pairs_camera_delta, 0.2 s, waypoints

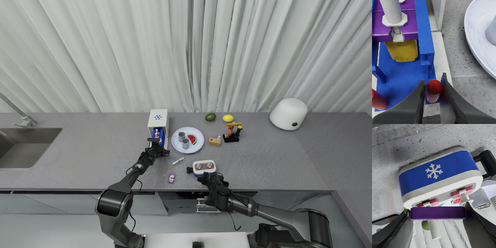R 119 259 733, -8 -5 100, -97 -24 -9, 49. L -157 154 920, 12 -7 99, 99 9 -12, 14. Camera 822, -2 -68 -73

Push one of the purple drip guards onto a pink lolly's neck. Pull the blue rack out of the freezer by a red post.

R: position x=-21 y=-7 z=+18 rotation rx=+6.0 ry=+2.1 rz=-11.2 grip=-42 | L: position x=-1 y=+4 z=+2 rotation rx=-1.6 ry=-0.2 rz=+0.4 grip=-14
